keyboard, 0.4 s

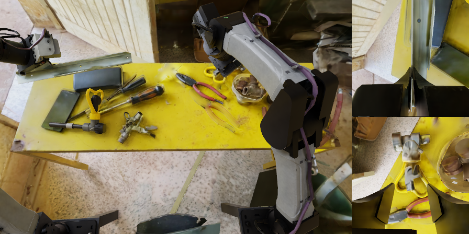R 185 529 427, 53 74 43, 53 12 -84, 64. L -394 492 378, 41 81 42, 24 35 -91, 2. Camera 613, 2 92 38, 100 -3 0

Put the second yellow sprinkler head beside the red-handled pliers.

R> d24 f32 w23 k2 l5 x5 L> x2
